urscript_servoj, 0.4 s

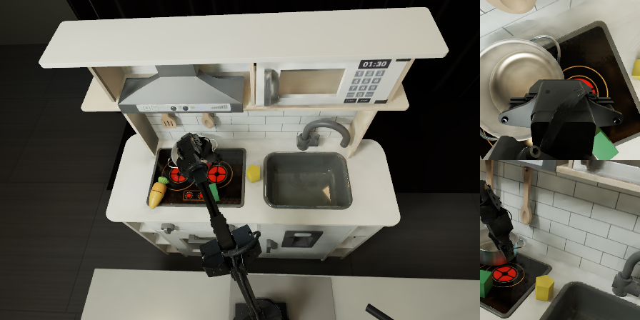R joints 23 23 -20 -16 74 53, 407 131 114, 32 -14 -94, -46 -89 -2, 28. Camera 0 -1 797, 50 5 -86, -1 -100 -7
servoj([0.4025, 0.3960, -0.3531, -0.2724, 1.2980, 0.9239])
rq_move(116)

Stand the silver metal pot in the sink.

servoj([0.4012, 0.3960, -0.3499, -0.2724, 1.2966, 0.9239])
rq_move(255)
